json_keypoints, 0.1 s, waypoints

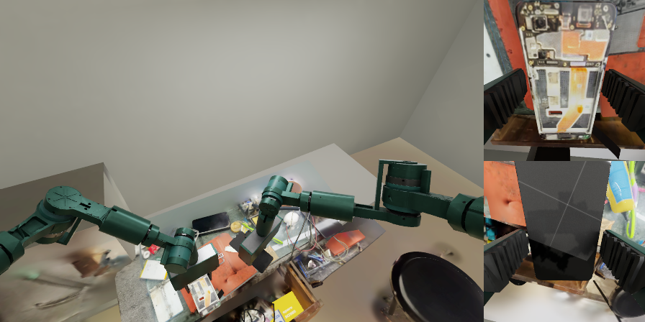R 425 -48 127, 8 7 -99, 75 -66 2, 69. L 359 150 48, -3 0 -100, 51 -86 -2, 74. Base. Camera 59 -1 892, 74 0 -68, 0 -100 0
{"right": {"points": [415.2, -56.1, 246.6, 391.2, -18.8, 126.6, 458.0, -77.5, 128.0]}, "left": {"points": [362.5, 149.4, 168.0, 383.2, 109.6, 47.2, 335.0, 190.1, 48.9]}, "base": [0.0, 0.0, 0.000]}

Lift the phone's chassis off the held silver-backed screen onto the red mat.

{"right": {"points": [415.6, -56.3, 246.1, 395.9, -22.7, 126.2, 454.0, -73.8, 127.3]}, "left": {"points": [362.7, 149.2, 166.5, 381.0, 113.5, 46.0, 338.6, 185.0, 47.0]}, "base": [-0.1, 0.1, 0.000]}
